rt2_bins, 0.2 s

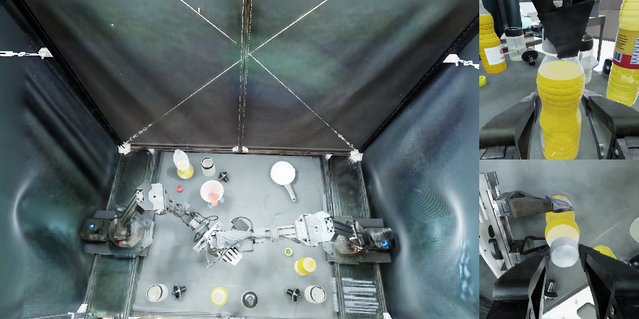R -82 52 151, -1 -3 -100, -68 -74 2, 29. L -84 45 85, -66 -75 0, -75 66 0, 43. Camera -221 8 1250, 44 -1 -90, 3 -100 2

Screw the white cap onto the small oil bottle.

0 128 127 126 127 128 128 158 128 128 128 128 128 128 164
